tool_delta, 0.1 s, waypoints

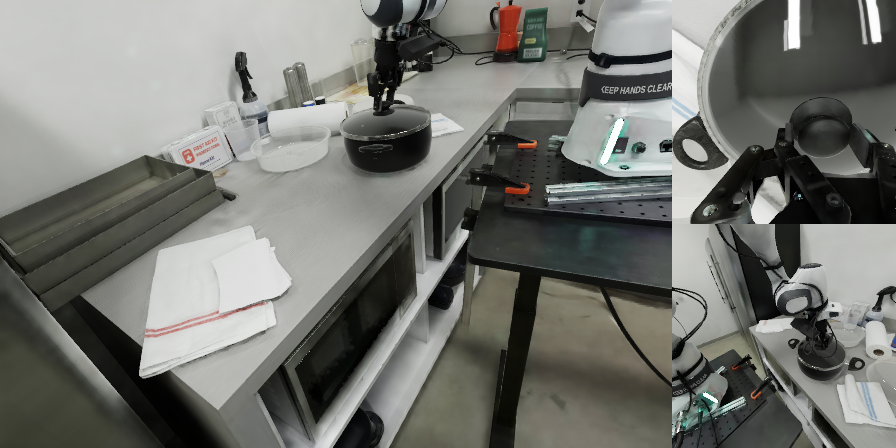R 81 283 985, -16 98 14, -66 0 -75, 53. Camera 439, -9 54 84, 99 17 0

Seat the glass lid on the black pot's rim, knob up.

R505500503500501500517
